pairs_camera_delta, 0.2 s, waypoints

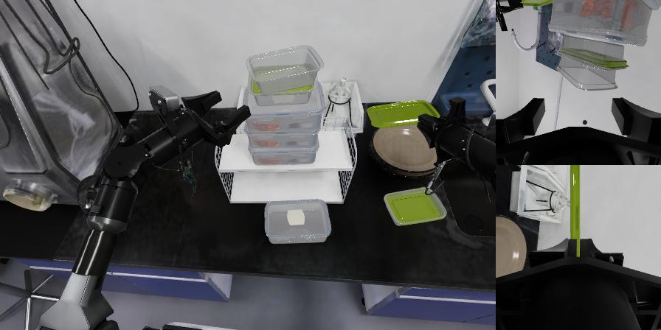R 424 -103 621, -18 -56 81, -23 -77 -59, 3. L -39 -117 507, 76 -57 31, -60 -45 66, 85. Camera 813, -13 -60 -79

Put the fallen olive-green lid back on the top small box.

R: position x=+1 y=-1 z=+0 rotation rx=-0.4 ry=-1.8 rz=+2.0 grip=-3 | L: position x=+0 y=+0 z=+0 rotation rx=+0.1 ry=+0.0 rz=+0.0 grip=+1
